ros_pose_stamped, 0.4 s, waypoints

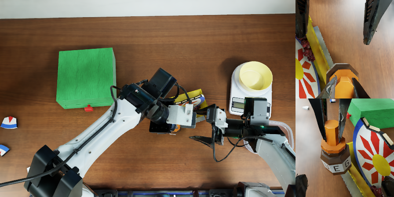R 226 -103 134, 20 92 -34, 98 -21 2, 77. L 224 -36 158, -9 -52 -85, -99 14 2, 18. Camera 28 40 906, 35 1 -94, -1 -100 -1
right_pose: {position: {x: 0.2263, y: -0.1029, z: 0.1339}, orientation: {x: -0.632, y: -0.520, z: -0.451, w: 0.356}}
right_gripper: {position: 0.0765}
left_pose: {position: {x: 0.2243, y: -0.0357, z: 0.1582}, orientation: {x: 0.631, y: -0.726, z: 0.173, w: 0.212}}
left_gripper: {position: 0.0177}

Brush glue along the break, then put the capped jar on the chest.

right_pose: {position: {x: 0.2126, y: -0.0958, z: 0.1309}, orientation: {x: -0.619, y: -0.518, z: -0.449, w: 0.383}}
right_gripper: {position: 0.0766}
left_pose: {position: {x: 0.2227, y: -0.0413, z: 0.1671}, orientation: {x: 0.618, y: -0.731, z: 0.183, w: 0.225}}
left_gripper: {position: 0.0044}
